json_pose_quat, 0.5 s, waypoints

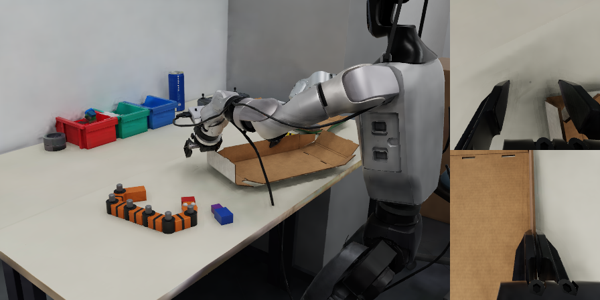R 345 -77 37, 22 59 -78, 92 -39 -3, 2. L 442 117 41, 57 -35 -74, -50 -87 2, 60. Camera -319 966 478, 58 -73 -35, -78 -62 0
{"right": {"position": [0.345, -0.077, 0.037], "rotation": [0.197, -0.788, -0.517, -0.269], "gripper": 0.002}, "left": {"position": [0.442, 0.117, 0.041], "rotation": [0.103, 0.902, -0.238, 0.346], "gripper": 0.060}}

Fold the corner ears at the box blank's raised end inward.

{"right": {"gripper": 0.000}, "left": {"position": [0.392, 0.124, 0.036], "rotation": [0.094, 0.899, -0.246, 0.349]}}
